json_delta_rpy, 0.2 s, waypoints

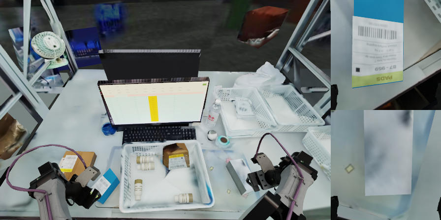R 215 -409 150, 32 9 -94, 25 -97 -1, 89. L 174 309 131, 26 -25 -93, -52 -85 9, 89. Camera -55 -6 880, 68 0 -73, -1 -100 0

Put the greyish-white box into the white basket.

{"right": {"position": {"x": 0.3, "y": -0.2, "z": -0.5}, "rotation": {"roll": 0.0, "pitch": 0.0, "yaw": 0.5}, "grip": 1.00}, "left": {"position": {"x": 8.5, "y": 5.7, "z": 4.5}, "rotation": {"roll": 2.9, "pitch": -3.3, "yaw": -1.0}}}
